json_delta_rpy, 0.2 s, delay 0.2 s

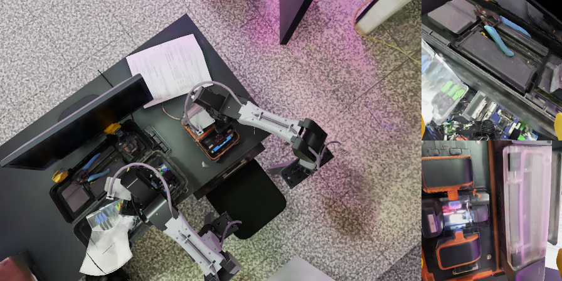R 369 -33 125, 26 17 -95, 96 1 26, 94. L 305 335 259, 47 43 -77, 67 -74 0, 93. Camera 168 108 1429, 9 -7 -99, -59 -81 0

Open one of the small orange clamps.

{"right": {"position": {"x": 5.4, "y": 0.5, "z": -3.1}}, "left": {"grip": 1.00}}
